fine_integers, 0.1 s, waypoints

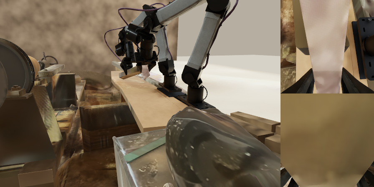R 183 -299 108, -5 41 -91, -99 -17 -2, 74. L 153 -91 150, -8 -58 -81, -100 5 6, 37. Camera 356 782 263, -19 -95 -25, -98 20 -1
18308,-29947,10800,-21621,18157,4439,7437,15289,-9063,15007,18070,-18674,5246,3736

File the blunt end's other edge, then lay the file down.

18383,-29881,10797,-21607,18111,4345,3372,15895,-6125,13007,18715,-18676,5135,3380
